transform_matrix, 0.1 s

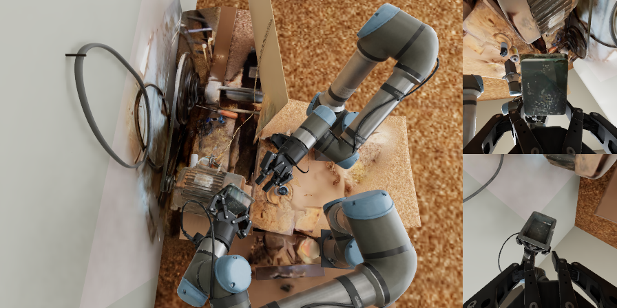R 395 57 532, 62 78 -11, -62 40 -68, 40. L 473 106 523, -29 -80 -52, 80 -50 33, 80. Camera 487 198 1403, 2 -26 -97, -100 -7 0
right matrix: 0.481 -0.618 0.623 0.395 -0.488 0.402 0.775 0.057 -0.729 -0.676 -0.108 0.532; gripper: 0.040
left matrix: 0.523 0.802 -0.290 0.473 0.325 -0.502 -0.802 0.106 -0.788 0.325 -0.523 0.523; gripper: 0.080

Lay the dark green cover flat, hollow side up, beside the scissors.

right matrix: 0.469 -0.717 0.517 0.412 -0.183 0.494 0.850 0.084 -0.864 -0.493 0.100 0.490
left matrix: 0.527 0.797 -0.296 0.470 0.302 -0.501 -0.811 0.116 -0.794 0.338 -0.504 0.527; gripper: 0.041
